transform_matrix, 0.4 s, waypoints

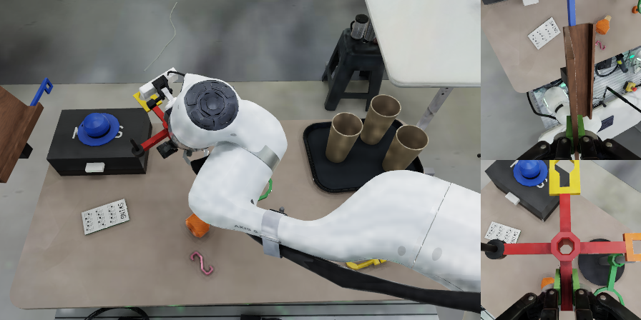R 461 117 343, 46 27 -85, 62 -78 8, 15. L 435 502 471, -30 -39 -87, -9 -90 44, 6. Camera -1 -8 982, 54 0 -84, -2 -100 -1
right matrix: 0.643 0.615 0.456 0.461 0.560 -0.784 0.268 0.117 0.522 0.083 -0.849 0.343; gripper: 0.015
left matrix: 0.948 -0.094 -0.304 0.435 -0.214 -0.895 -0.391 0.502 -0.235 0.435 -0.869 0.471; gripper: 0.006

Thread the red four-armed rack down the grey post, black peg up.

right matrix: 0.535 0.754 0.382 0.486 0.677 -0.652 0.340 0.064 0.505 0.077 -0.860 0.402; gripper: 0.000
left matrix: 0.948 -0.093 -0.305 0.435 -0.214 -0.895 -0.391 0.502 -0.237 0.436 -0.868 0.471; gripper: 0.000
